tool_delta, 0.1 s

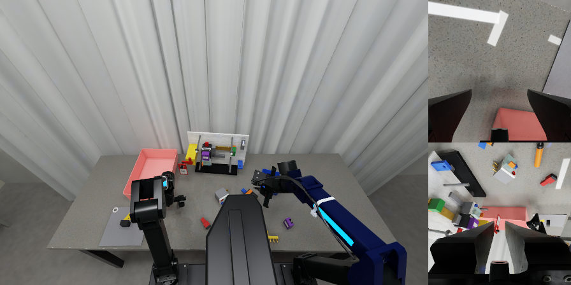R 176 699 405, -56 73 40, -37 21 -91, 14. L -246 895 392, -15 99 -5, -96 -15 -24, 79. Camera 996, -1 72 70, 100 1 0

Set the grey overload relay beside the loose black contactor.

R500500500500500500501 L496477494498495493501
